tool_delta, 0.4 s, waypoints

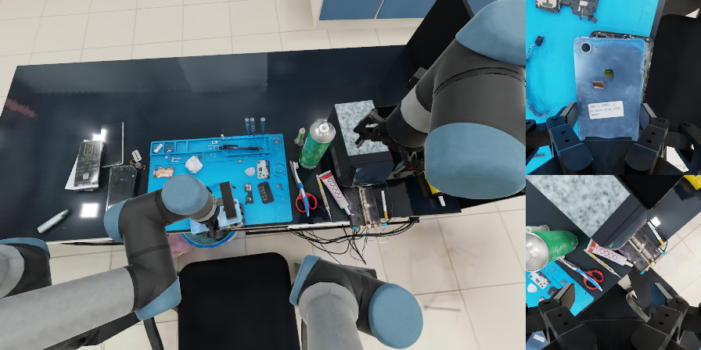R 248 466 199, 0 100 -4, 78 -3 -62, 85. L -147 719 109, 0 100 0, 25 0 -97, 70. Camera 755, 0 95 32, 100 0 0

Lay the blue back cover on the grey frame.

L508508503500500509460
